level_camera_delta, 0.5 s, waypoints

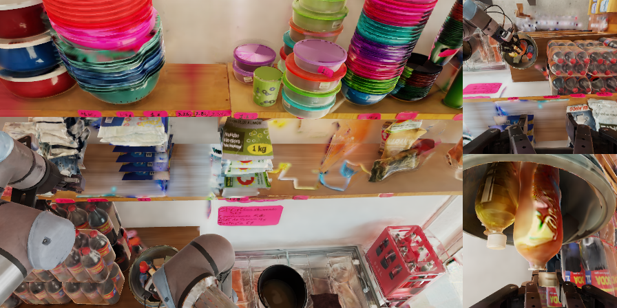R -265 1174 508, -63 38 68, -73 -1 -68, 24. L -386 601 466, -3 89 45, -100 -2 -3, 54. Camera 863, 3 70 71, 100 -5 0

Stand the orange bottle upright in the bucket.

R499548506500500500476 L500500500500500500501
